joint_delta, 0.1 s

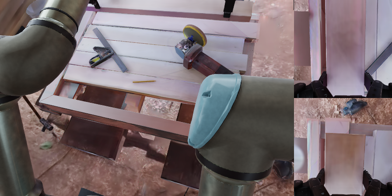R joints 95 -44 39 -85 -91 -85, 777 -40 223, 0 -1 -100, -100 -2 0, 70. L joints 96 -47 45 -89 -91 -84, 769 458 214, 0 -2 -100, -100 -1 0, 70. Camera 152 -27 768, 38 26 -89, 29 -94 -16

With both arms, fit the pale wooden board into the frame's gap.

R501489496515500501461 L501487499513500500460
